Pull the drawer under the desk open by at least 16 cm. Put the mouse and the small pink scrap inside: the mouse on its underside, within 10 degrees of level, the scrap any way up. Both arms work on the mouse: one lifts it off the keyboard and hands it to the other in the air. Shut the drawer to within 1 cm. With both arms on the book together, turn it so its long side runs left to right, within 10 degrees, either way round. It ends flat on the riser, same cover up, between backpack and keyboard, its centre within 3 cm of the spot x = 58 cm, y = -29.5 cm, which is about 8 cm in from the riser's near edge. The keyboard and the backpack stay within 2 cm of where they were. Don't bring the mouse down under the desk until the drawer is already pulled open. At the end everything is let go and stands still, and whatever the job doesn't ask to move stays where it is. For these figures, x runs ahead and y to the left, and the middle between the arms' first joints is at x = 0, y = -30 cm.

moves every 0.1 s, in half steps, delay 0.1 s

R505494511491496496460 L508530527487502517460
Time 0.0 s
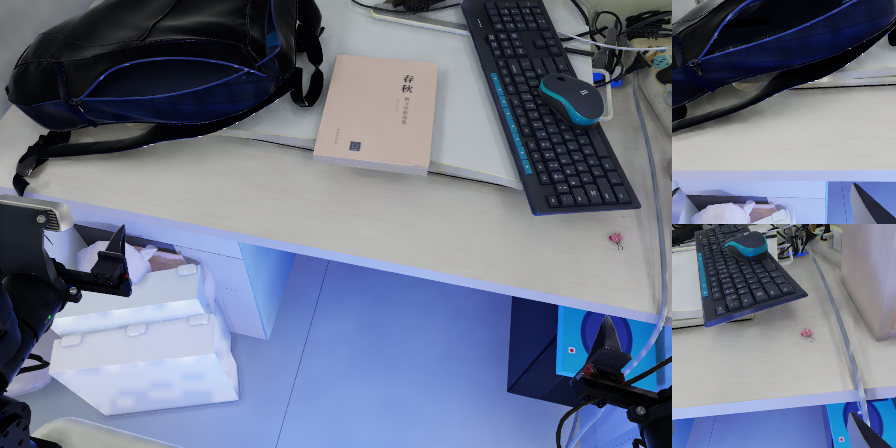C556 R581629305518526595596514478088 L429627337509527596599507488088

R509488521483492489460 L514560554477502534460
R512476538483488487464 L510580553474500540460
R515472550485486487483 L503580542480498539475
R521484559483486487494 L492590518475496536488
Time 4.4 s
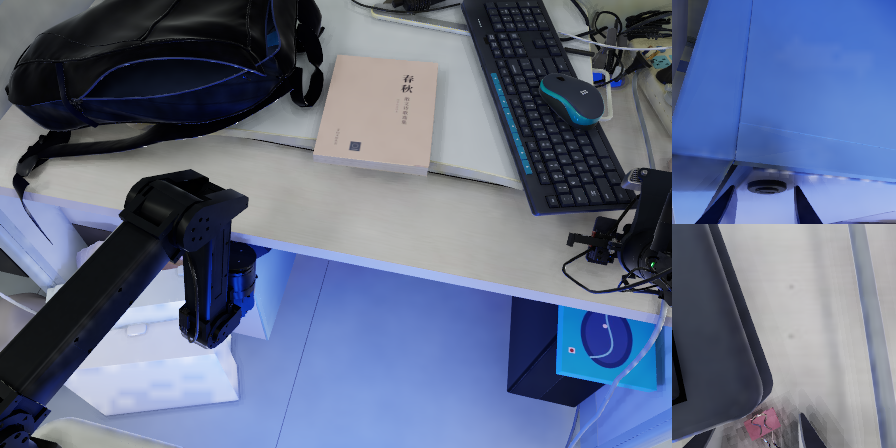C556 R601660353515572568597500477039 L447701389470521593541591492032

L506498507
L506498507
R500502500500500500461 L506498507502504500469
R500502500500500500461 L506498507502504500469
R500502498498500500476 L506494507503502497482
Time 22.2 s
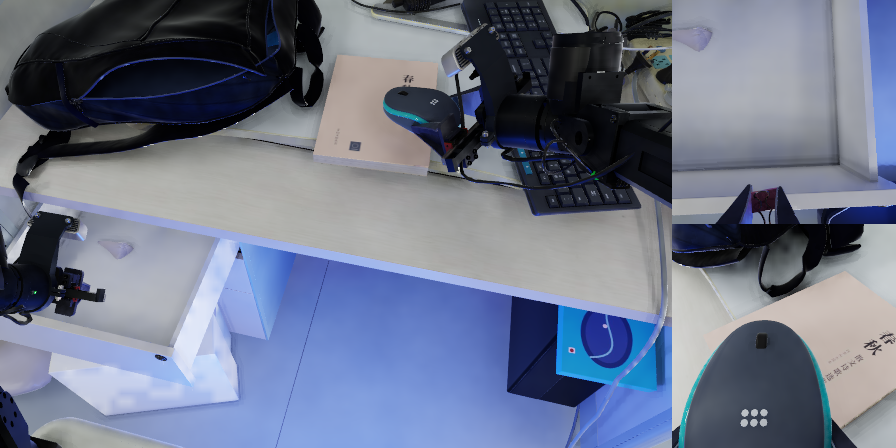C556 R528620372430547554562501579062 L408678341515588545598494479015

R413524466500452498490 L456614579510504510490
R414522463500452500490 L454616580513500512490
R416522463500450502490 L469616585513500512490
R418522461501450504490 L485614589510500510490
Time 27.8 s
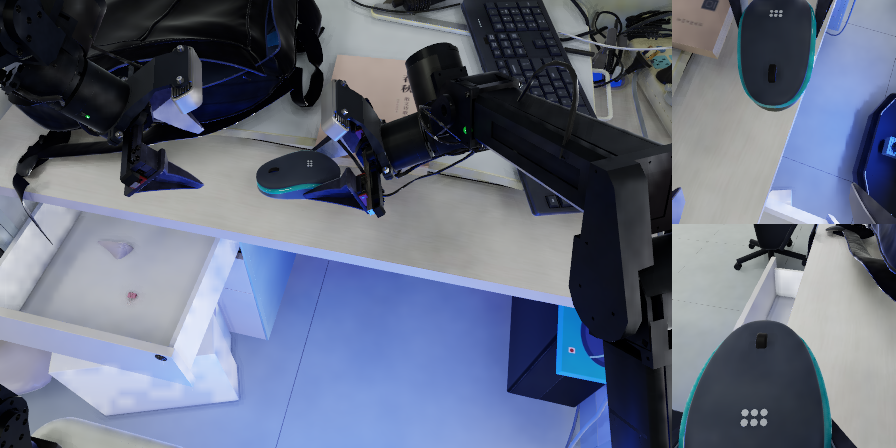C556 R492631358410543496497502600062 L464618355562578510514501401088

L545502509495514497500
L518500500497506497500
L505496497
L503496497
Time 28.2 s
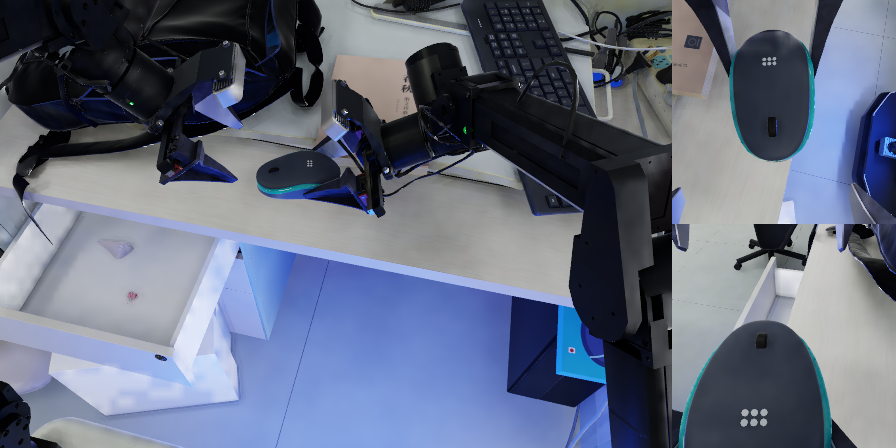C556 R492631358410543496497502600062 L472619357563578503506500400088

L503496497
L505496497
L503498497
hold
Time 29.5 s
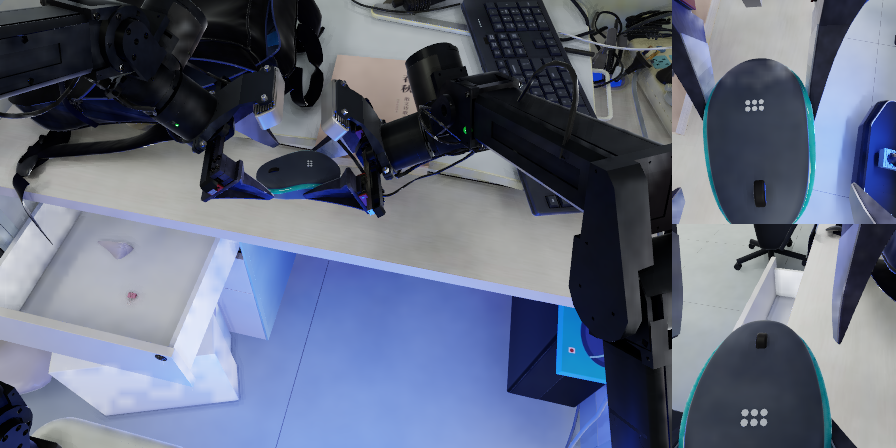C556 R492631358410543496497502600062 L483627357564577500503498400088

L512518508
L503508505
L497504505
L497504505
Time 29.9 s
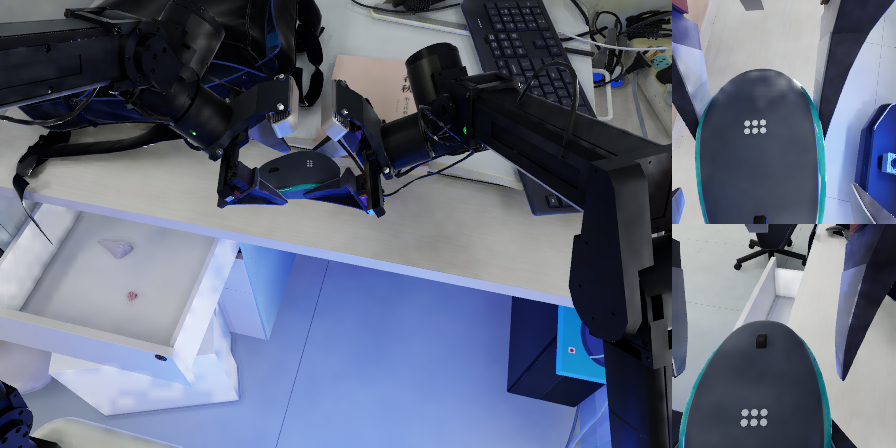C556 R492631358410543496497502600062 L485629357564576501504498400088

L497504505
L497504505
L499502504
hold
hold
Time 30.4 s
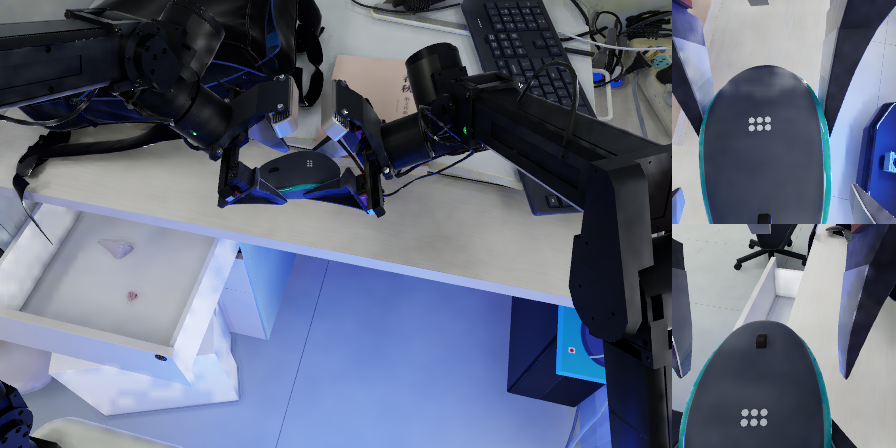C556 R492631358410543496497502600062 L485630358564577502505499400088

hold
L500500500500500500460
L500500500500500500460
L500500500500500500460
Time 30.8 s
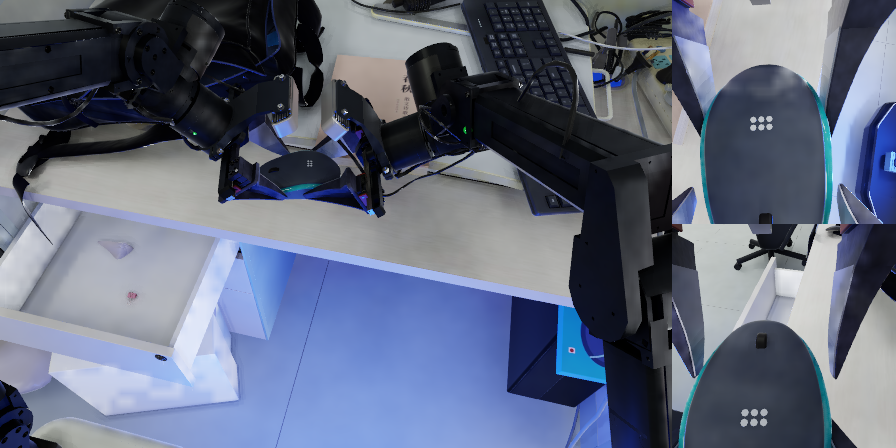C556 R492631358410543496497502600062 L485630358564577502505499400069

L498500502500500500460
L498500502500500500460
L500500502500500500460
hold
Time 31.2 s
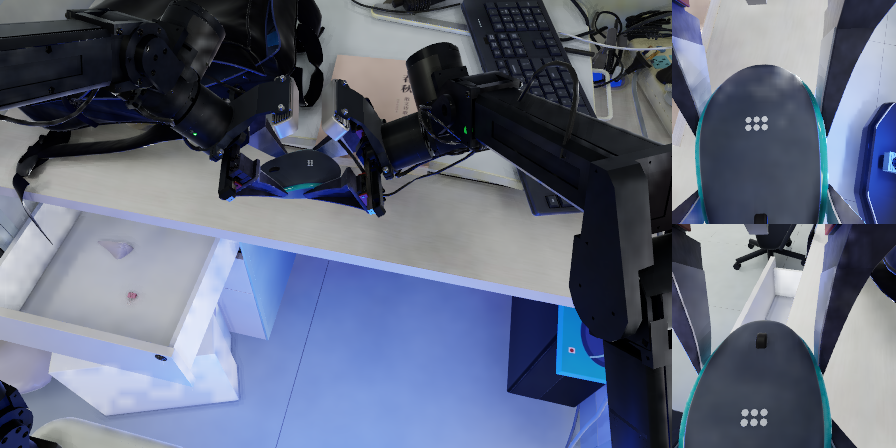C556 R492631358410543496497502600062 L485630358564577502505499400063

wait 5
R498500498500500500527
R498500498500500500527
R500500500500500500523
R505504505502502498505 L502496498
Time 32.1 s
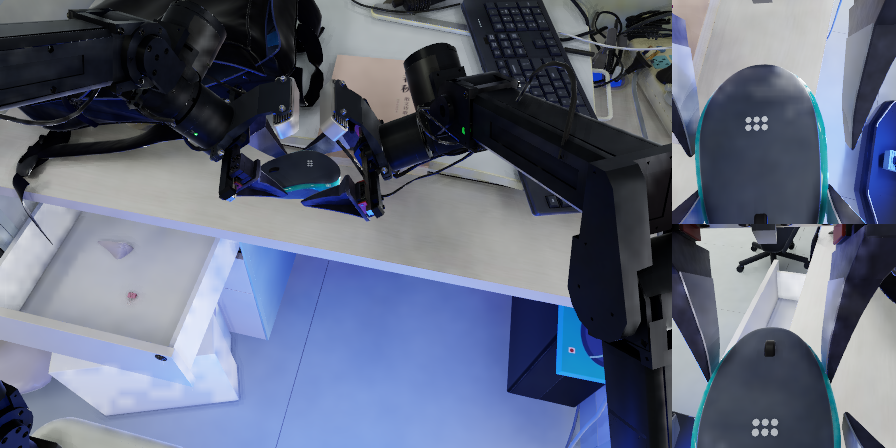C556 R491630357409542495496502600085 L485630358563578502505499400063

R505504505 L502496498
R505504505 L502496498
R503502503 L502496498
R503502503 L502496498
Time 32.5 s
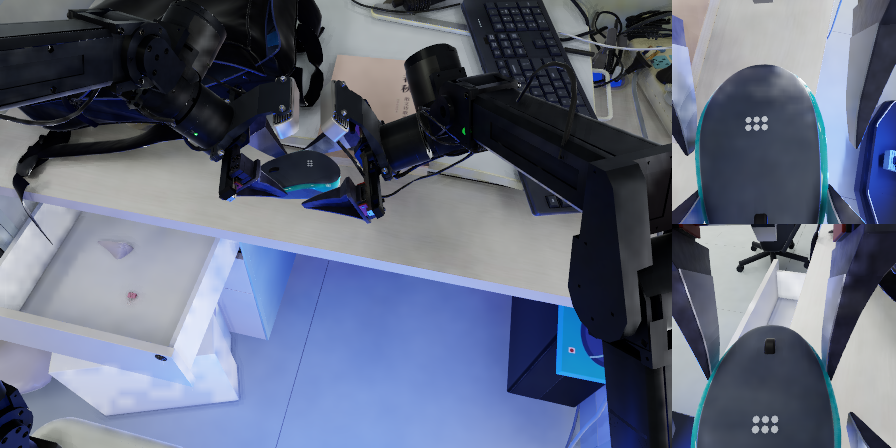C556 R492631357409542495496503600087 L485630358563578502505499400063

L502496498
R539488502 L462494494
R576478500502496500500 L423492492500502500490
R609472511499506496500 L383490491500484502490
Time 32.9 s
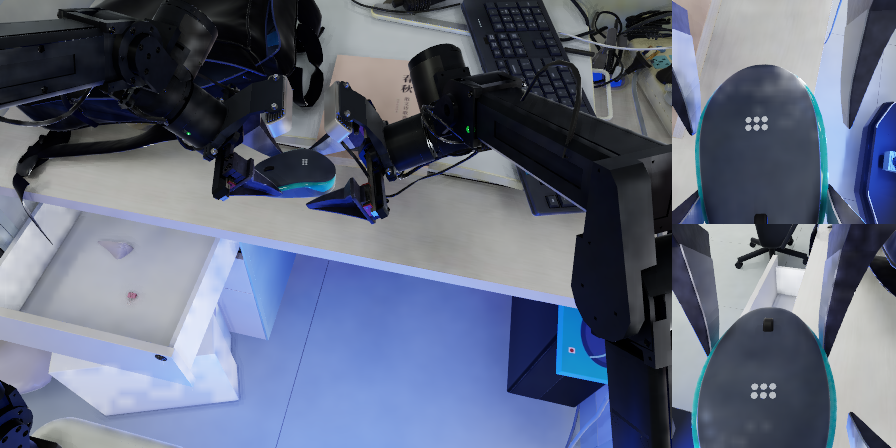C556 R496631358410544496496502600087 L481629358564577503505499400063

R616472516497516495500 L370490487501466504490
R598482517493530485500 L377498472499452504490
R582488517491540477500 L387510461499446504490
R567492518489548476500 L399528452497444505490
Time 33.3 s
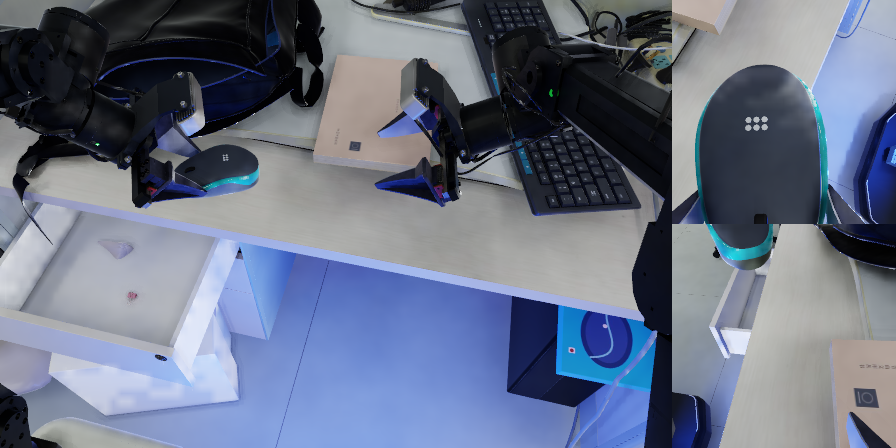C556 R517626361413550507511504599087 L458627354561577518528500404063

R566490520489552480500 L404538455497442505490
R565490518490554482500 L411554460497442503490
R567488516492554483500 L413564466497440503490
R567486514495556487500 L408578481497442505490
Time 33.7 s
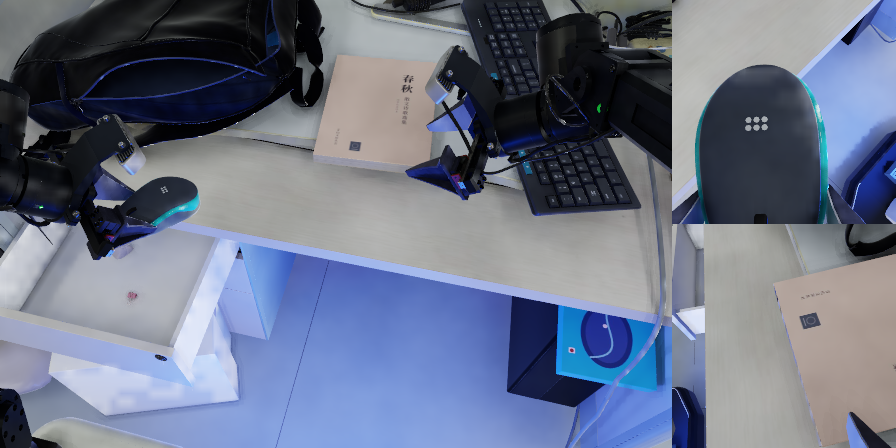C556 R529624364427562530541505591087 L441635344550578536560499420063

R567486514496556491500 L401588495495442505490
R569486516498558492500 L396598500495444505490
R571488515500558492500 L396602502495446505490
R535520548495534489500 L400606503497450507490
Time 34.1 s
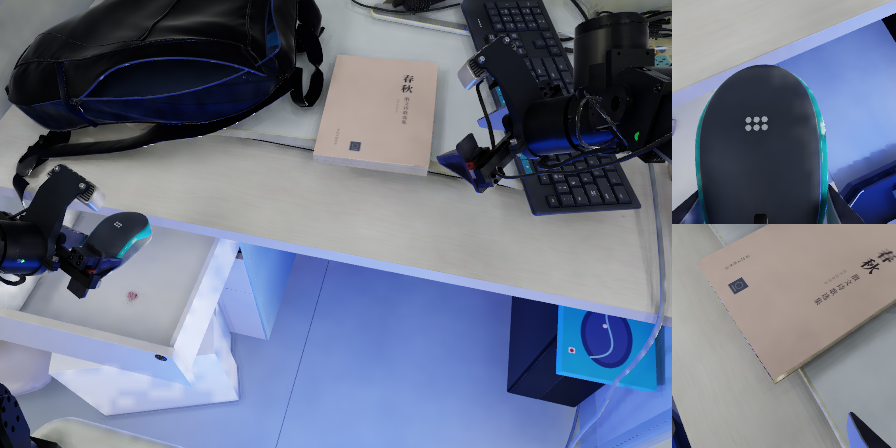C556 R542622365446568550570503571087 L423652341534581548585496447063

R499552580489512486500 L403606505502452508490
R476568569485496489500 L420610528506464509490
R474562542486492491500 L434612553510474510490
R486530521495494495500 L455618557510484508490
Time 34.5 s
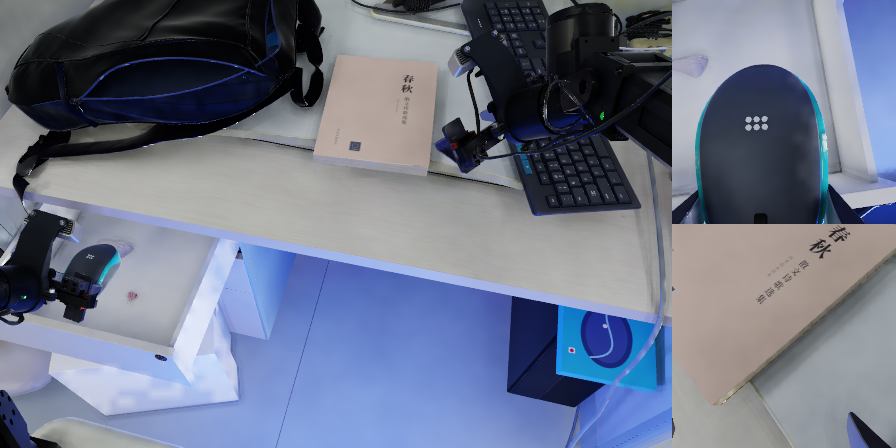C556 R542630376455574550576502565087 L409675343520583553595496470063

R495514507 L469624548506488507490
R500504502 L489622552503492503490
L502616565505494503490
L511608577505496503490
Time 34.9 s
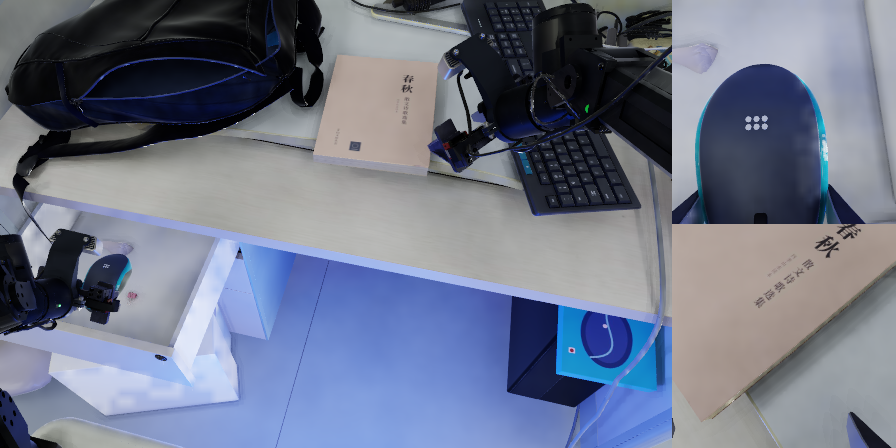C556 R541632378455575548575502566087 L405698353516581556597498475063

L516606581
L518596580500496502490
L515584577500494502490
L509568551500494502490
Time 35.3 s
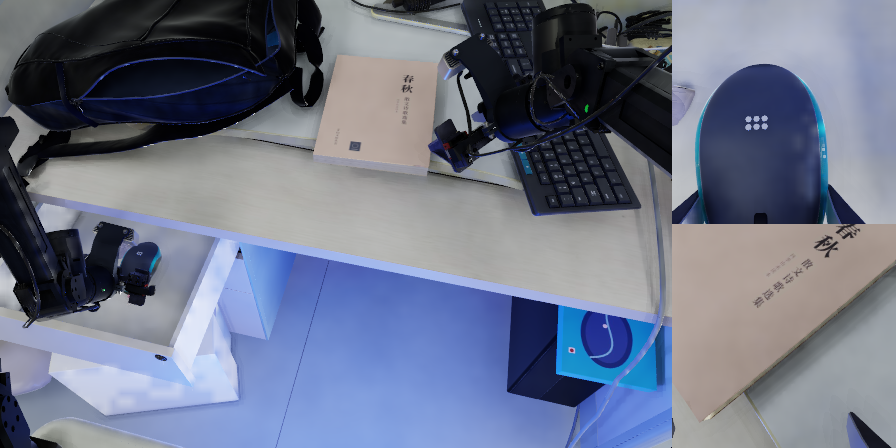C556 R541632378456575548575501566087 L410719374517578560597499474063

L504560526498494502490
L499546506497496503490
L498536500
L495522497
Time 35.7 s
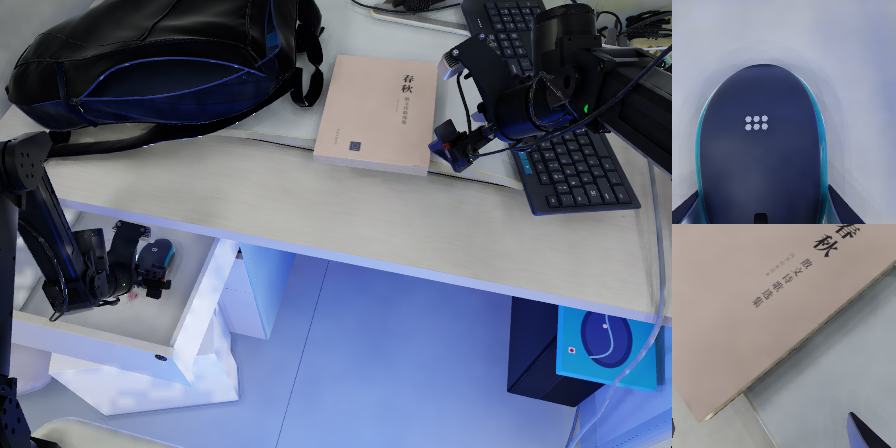C556 R541632378456576548575501566087 L411726378517578561597499475063

L496516491497496503490
L497514484495496503490
L495514485495496503490
L494514483495496503490
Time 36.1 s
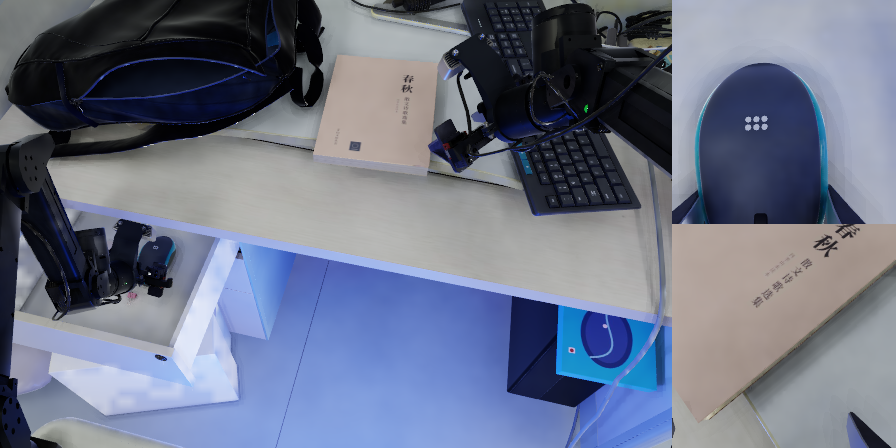C556 R541632378456576548575501566087 L411727380517577562597499475063

L494514483495496503490
L497512484495496503490
L495510489494496501490
L495510489494496501490
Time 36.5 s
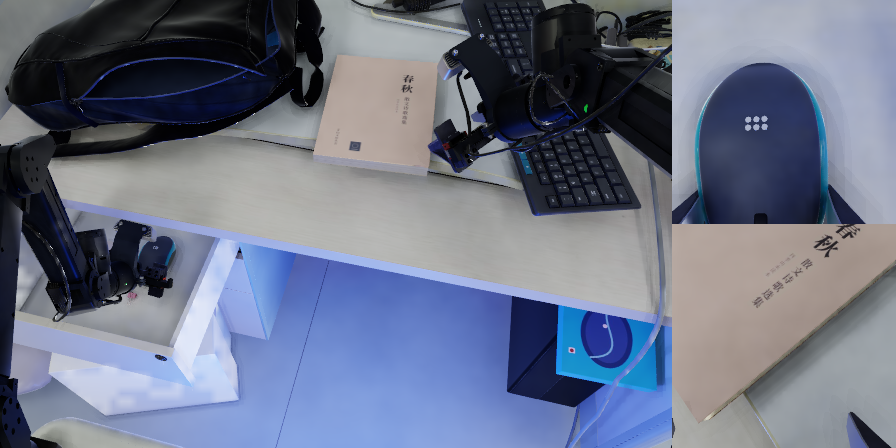C556 R541632378456576548575501566087 L411727380516577562597500475063

L495508489
L496508491
L496508491
L496506491
R500500500500500500460 L496506491496498501527
R500500500500500500460 L496506491496498501527
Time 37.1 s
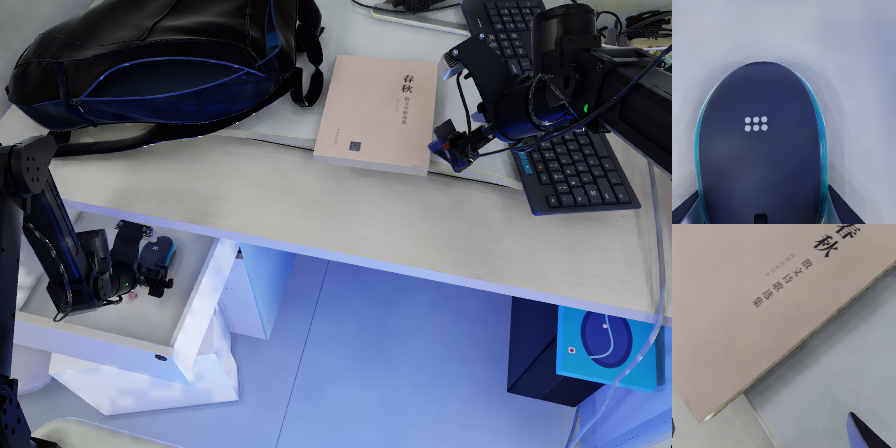C556 R541632378456576548575501566074 L411728379515578561597500476066

R500500500500500500460 L499502496498500500522
R500500500500500500460 L507484523510504498505
R500500500500500500460 L507484521510504498500
R500500500500500500474 L506484519510504498500
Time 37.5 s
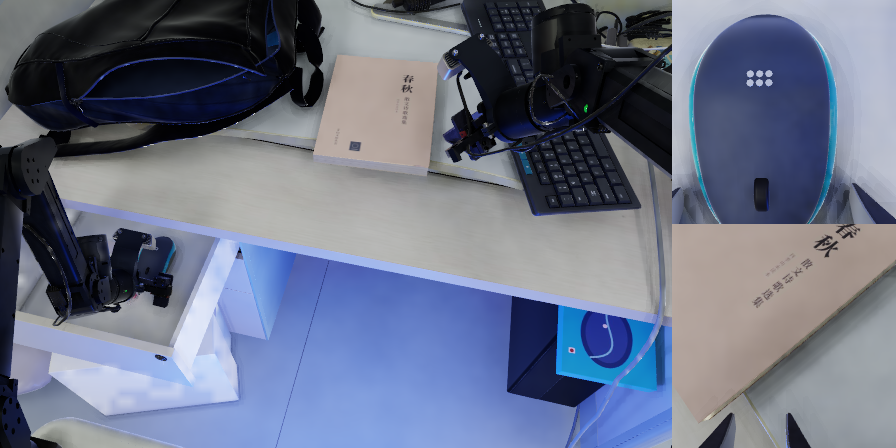C556 R541632378456576548575501566018 L409730376513581558598500479087

R500500500500500500493 L505488515508504498500
L502492510
L501496506
hold
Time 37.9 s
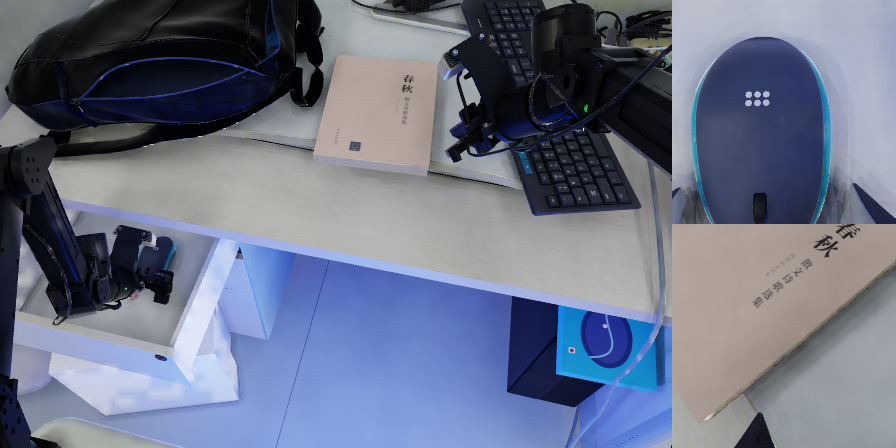C556 R541632378456576548575501566000 L410729377514579560597499477088

hold
hold
L496474482496500501500
L492450465494500501500
L485430450492500502500
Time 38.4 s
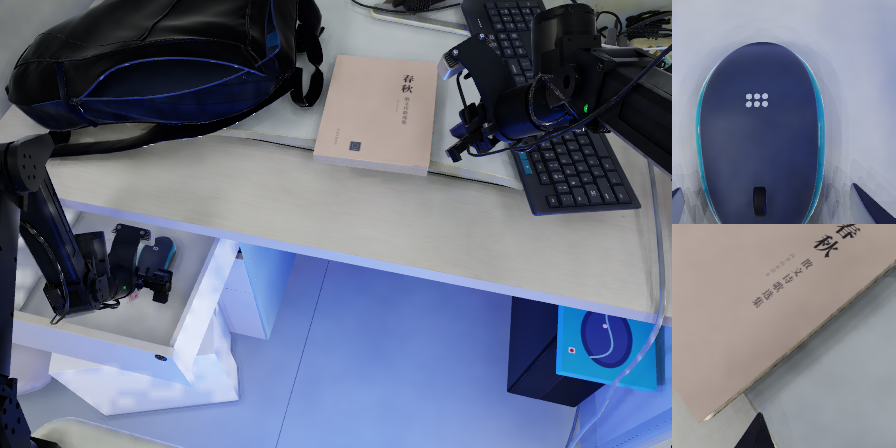C556 R541632378456576548575501566000 L410725376515579559597499477088

L482426436490500502500
L483424430492500502500
L483426424492502502500
L484430419490502502500
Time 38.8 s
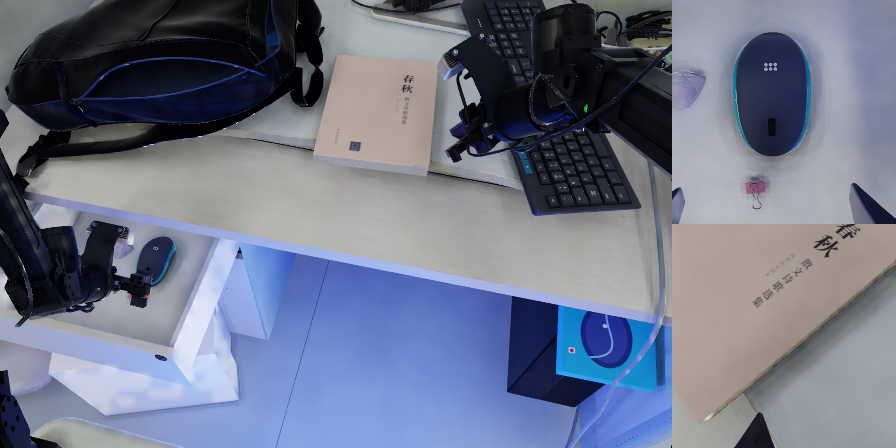C556 R541632378456576548575501566000 L407710364513582556598499478088

L486432419488502503500
L491438414488502503500
L495440411486502503500
L497458400482502502500
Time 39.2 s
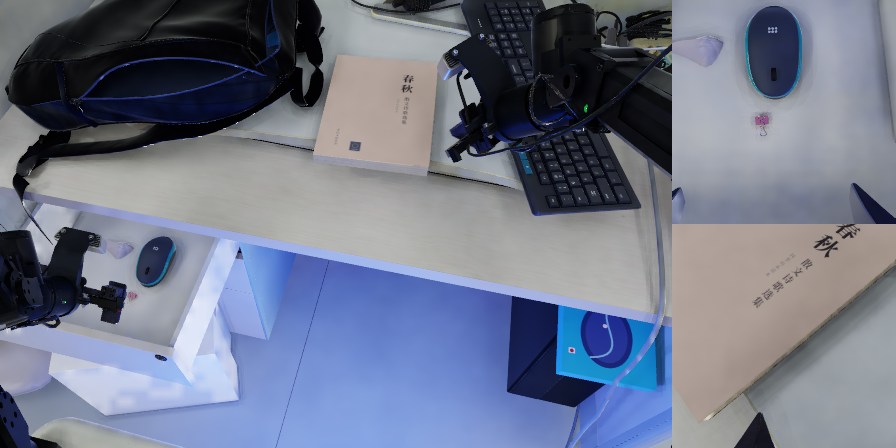C556 R541632378456576548575501566000 L404695350512585552598500478088

L495474393480502502500
L497514394480502502500
L501542403480502502500
L506576445490504502500
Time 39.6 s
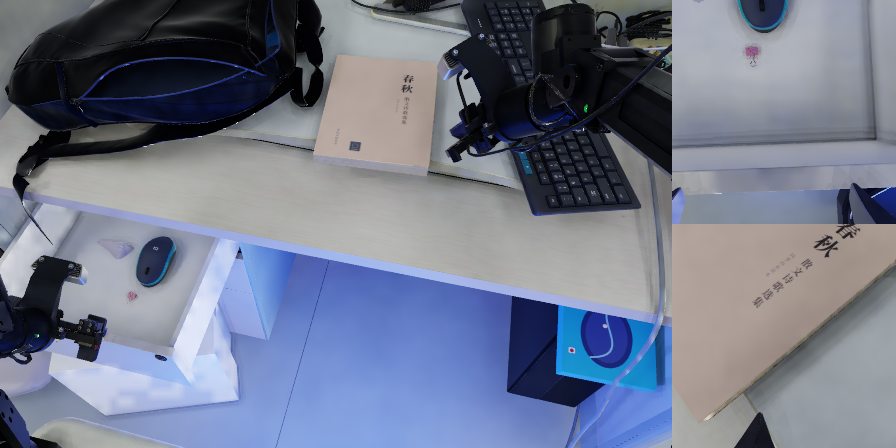C556 R541632378456576548575501567000 L403692331510590543598499478088

L506596482
L507570523507502503500
L508536547511498502500
L518516572518496498500
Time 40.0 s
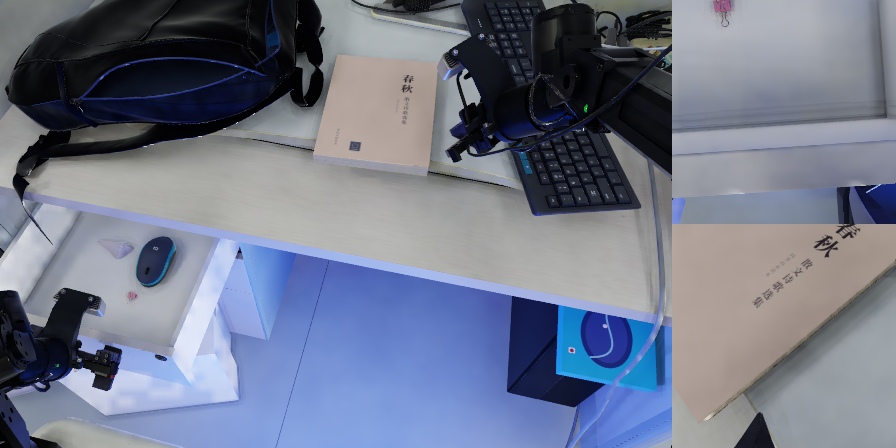C556 R541632378456576548575501567000 L405707330510590541597500477088

L530510592527498492500
L537498623541500489500
L540490637548502485500
L543486640548502485500
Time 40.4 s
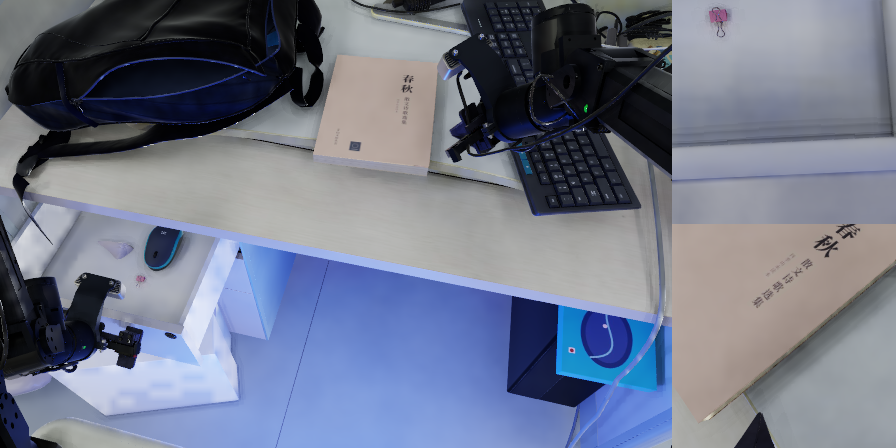C556 R541632378456576548575501567000 L409711341511586550597501478088

L545486631546502486500
L546486627544500486500
L545488621542500487500
L542488618541500489500
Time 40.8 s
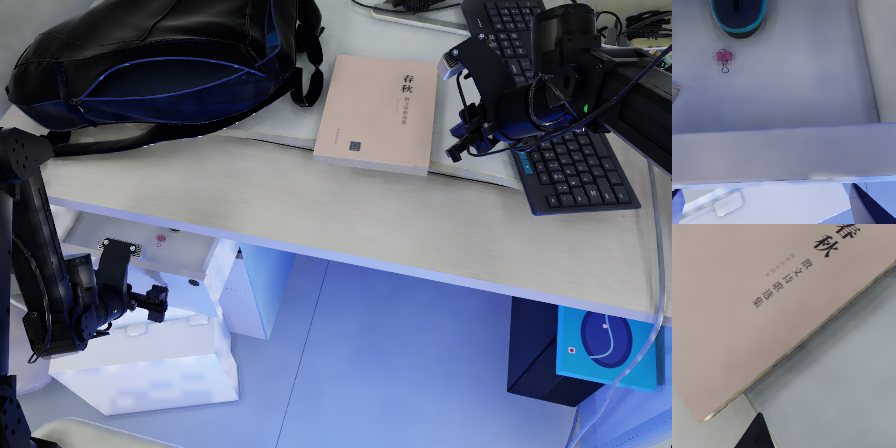C556 R541632378456576548575501567000 L418711367516568572597500478088

L540488616541500489500
L538488608537500490500
L536488599535500490500
L526488574527500492500
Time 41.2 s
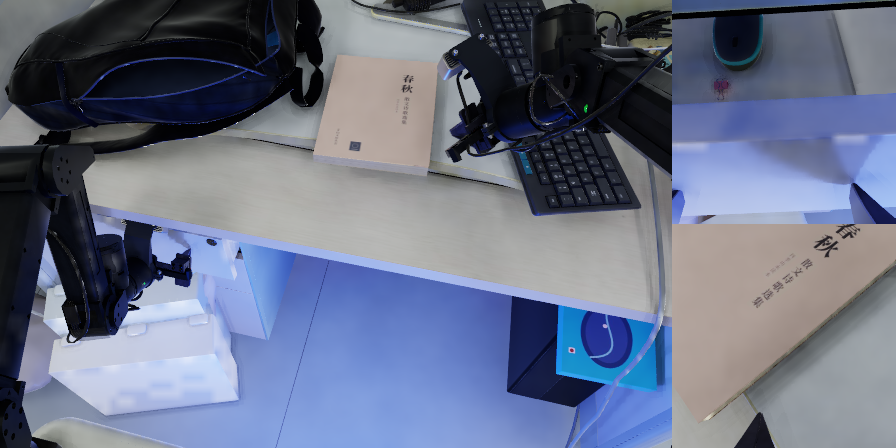C556 R541632378456576548575501567000 L423711384519553583597500478088

L520490555520500496500
L512494534514500497500
L510496526510500498500
L507494515508500498500
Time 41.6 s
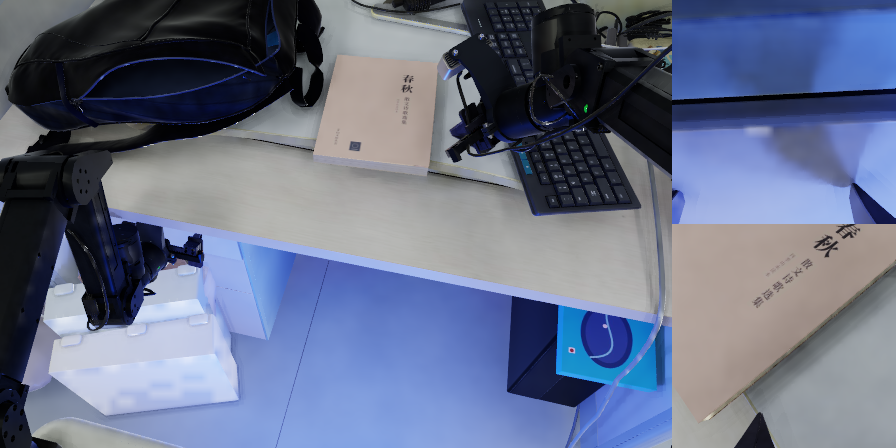C556 R541632378456576548575501567000 L426711394520543588597500478088

L506496507
L504494507
L504494507
L504494507
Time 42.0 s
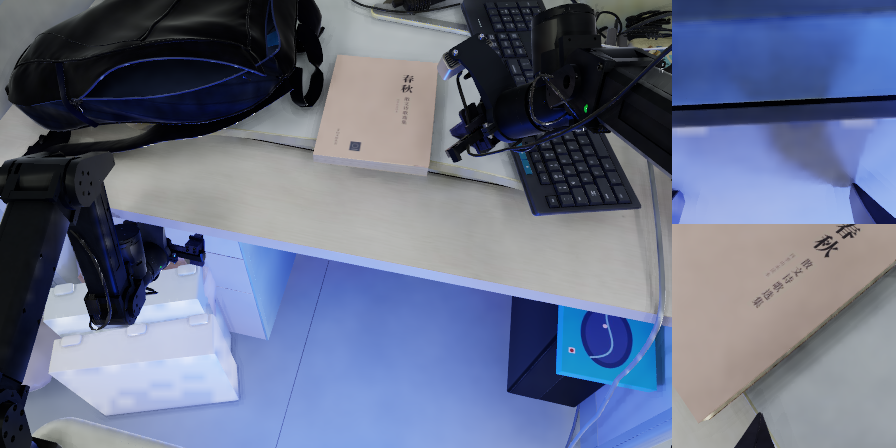C556 R541632378456576548575501567000 L427711394521542588597499478088

L504494507
L504494507
L504494507
L507510466490500502500
L510528424478500503500
L511520383465498508500
L508500367459496511500
L510456377466498512500
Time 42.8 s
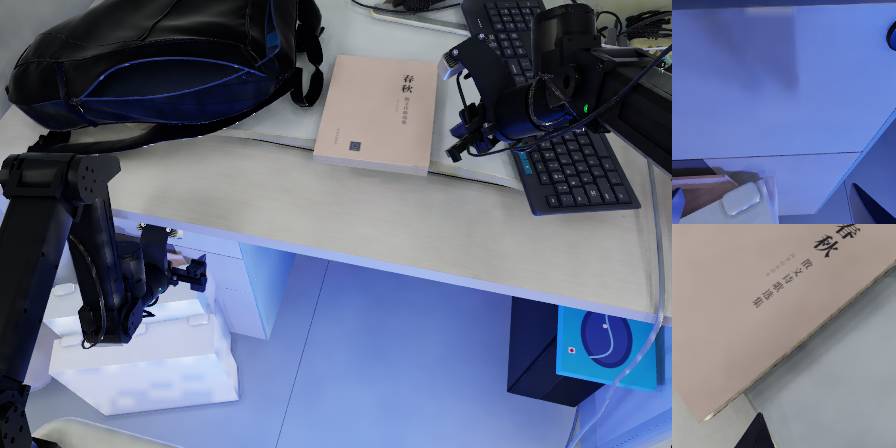C556 R541632378456576548575501567000 L430714378521557580597497477088

L509430383468500513500
L507404400474502512500
L506396407474502510500
L504396405475504508500
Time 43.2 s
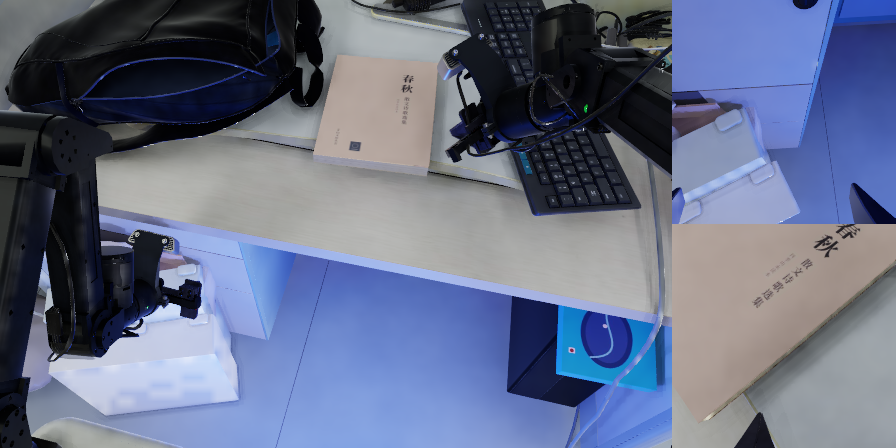C556 R541632378456576548575501567000 L433697357518572567597498475088

L501402400475504508500
L513398430487506507500
L526390461501510506500
L543386482509512502500
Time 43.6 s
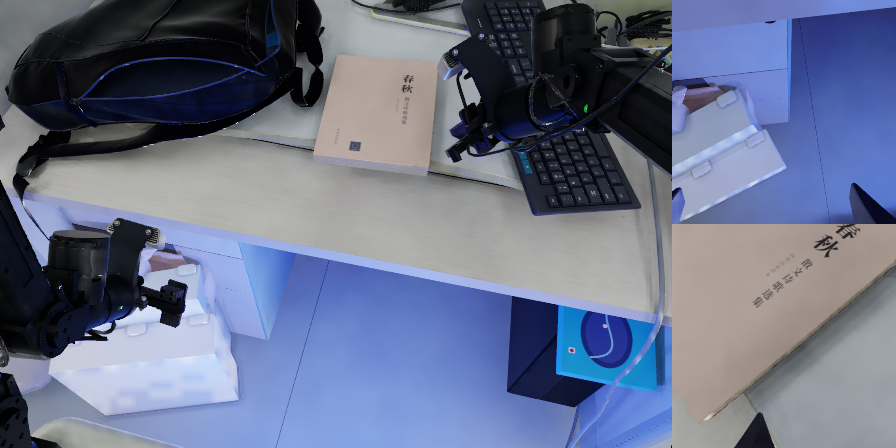C556 R541632378456576548575501567000 L437669345521574564595500469088

L550390487511512502500
L558392483512512497500
L558392483513512493500
L571400505513510483500
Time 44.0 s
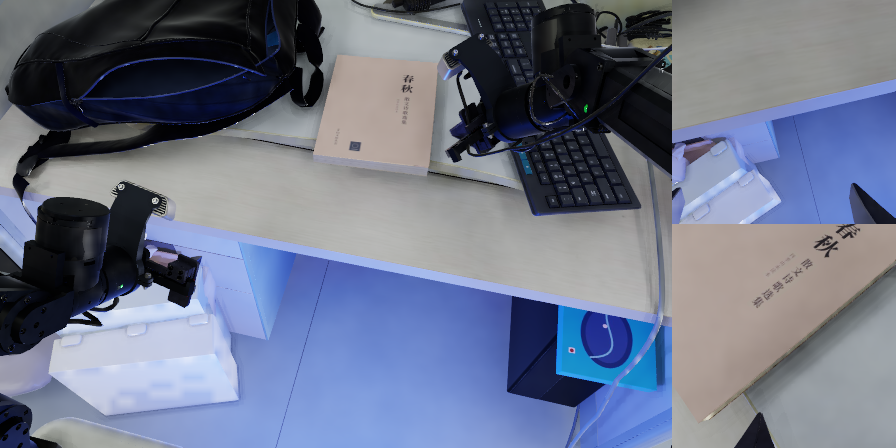C556 R541632378456576548575501567000 L450645343532564570591501458088

L582406529512506473500
L594418555514502462500
L602424574515500456500
L613442586512500452500
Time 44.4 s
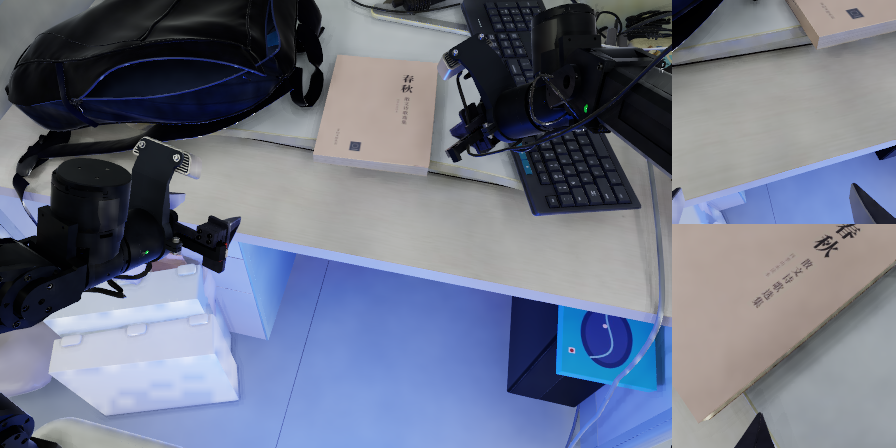C556 R541632378456576548575501567000 L465633349544553572588489454088

L620452590512500452500
L617484593507502466500
L609506597503502477500
L584516584502500489500
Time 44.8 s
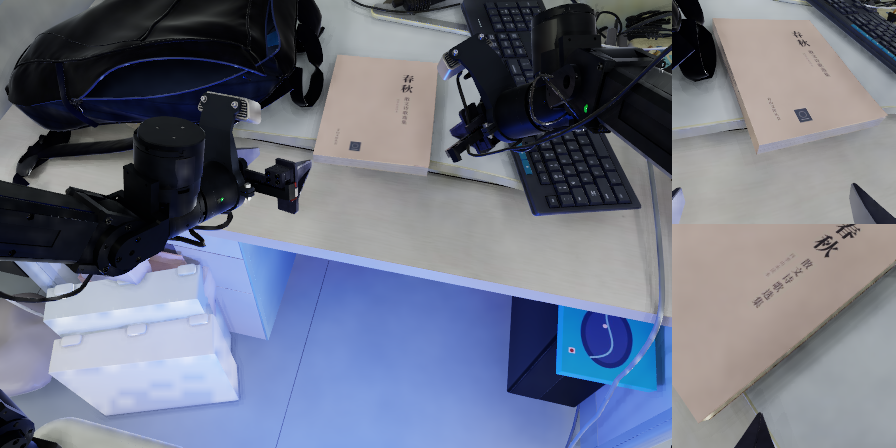C556 R541632378456576548575501567000 L487629366556539573583471452088

L562512570503498495500
L532500542
L510498518
L500496508
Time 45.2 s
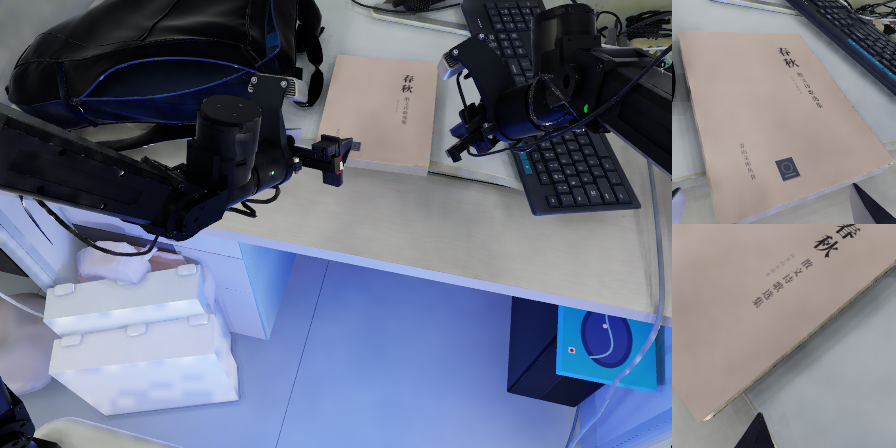C556 R541632378456576548575501567000 L497631376558537573581468451088

L500498508
L500498508
L499498506
L499498504
L501498504
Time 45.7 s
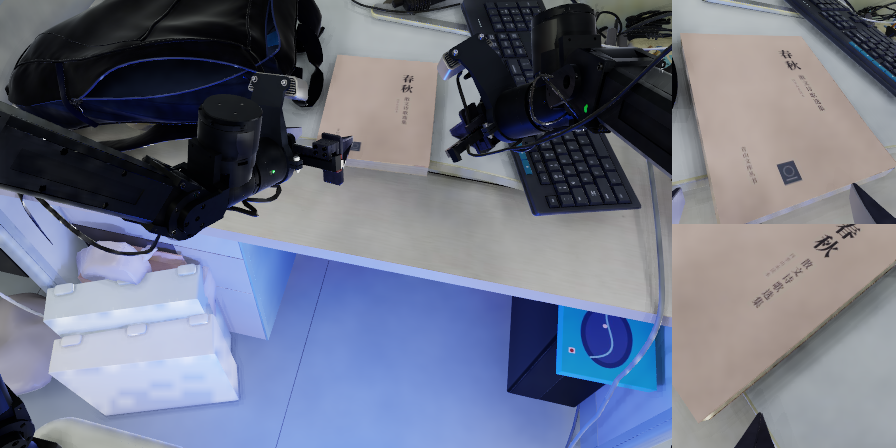C556 R541632378456576548575501567000 L497631376558536573582468452088

hold
hold
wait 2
R497516507 L503514505
R493534516 L507526513
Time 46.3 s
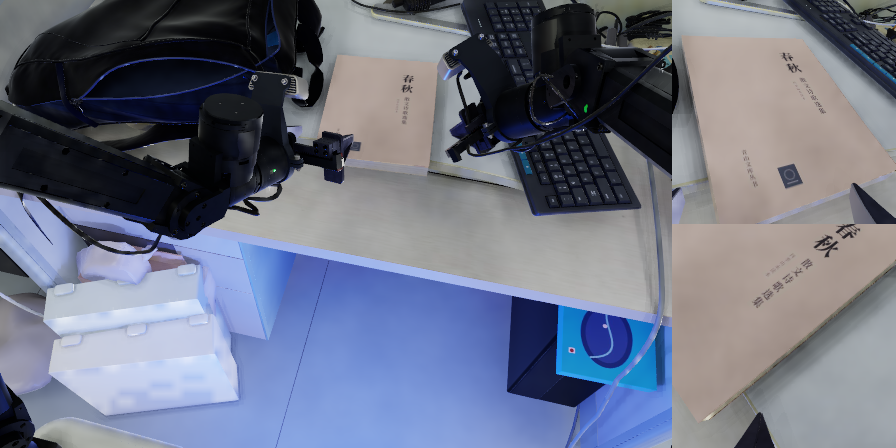C556 R541633378456575548575501567000 L498631377557536574582468452088

R493544522 L508534517
R493542524 L508530519
R495538526 L508530519
R493540526 L508530519
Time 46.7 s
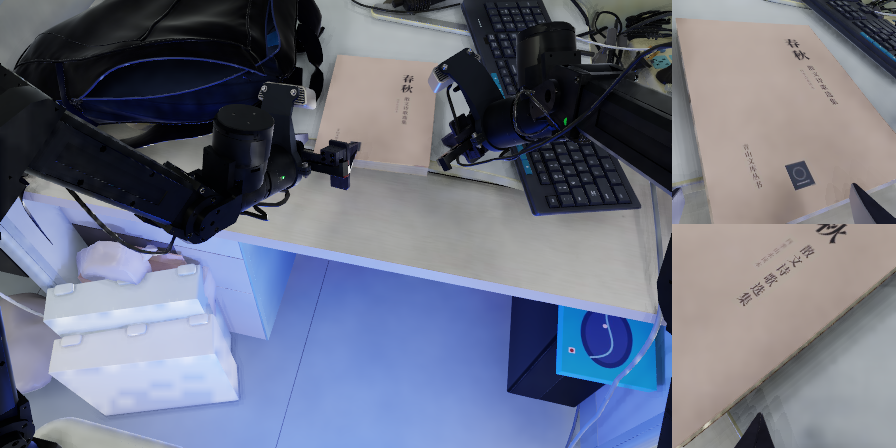C556 R540641382455576547574502567000 L499638380557536574582468452088

R472524521 L512518510
R448508515 L518504500
R477496491504494499500 L542496468
R519498463505486497500 L566498436500502498500
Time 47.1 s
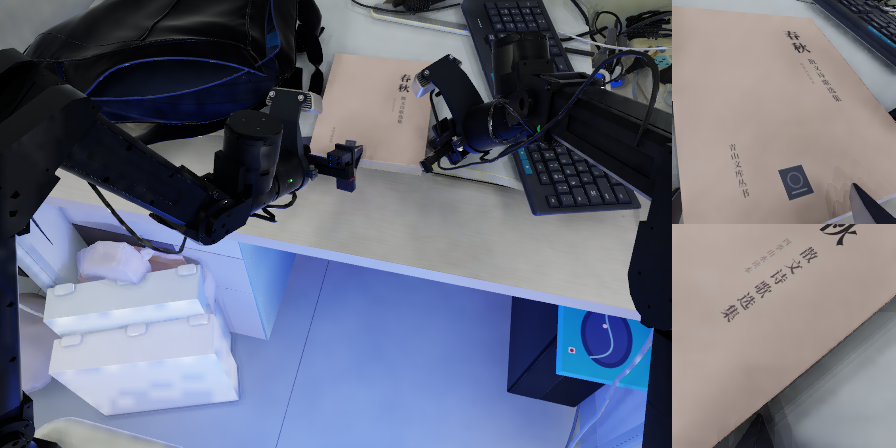C556 R535645385457576548575500566000 L501641382555536575583469454088

R544496456505478497500 L589498413497514497500
R543496462505476497500 L593496412497518495500
R526496470506472501500 L582494425499516496500
R519496473504472501500 L575494432499516496500
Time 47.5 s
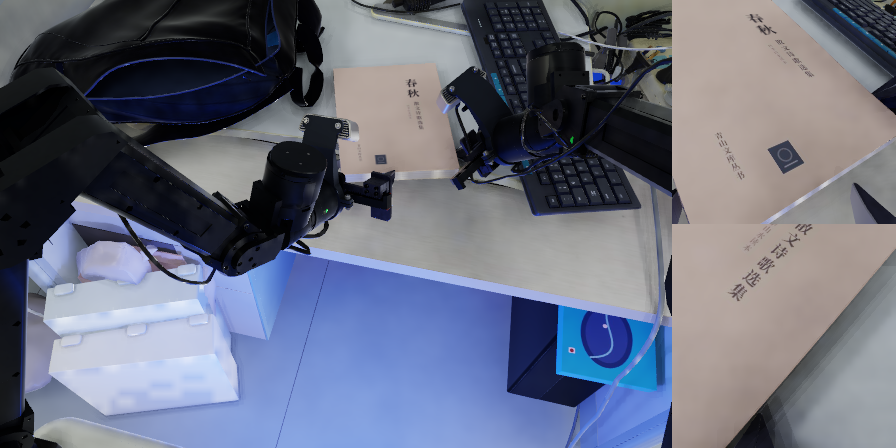C556 R546646380458577549570493571000 L513642369555537575583470453089

R509498476502472502500 L566494445499518496500
R503498477502472502500 L559494452499518496500
R494498493503472503500 L551492462499518494500
R488500509503472503500 L547492469499518494500
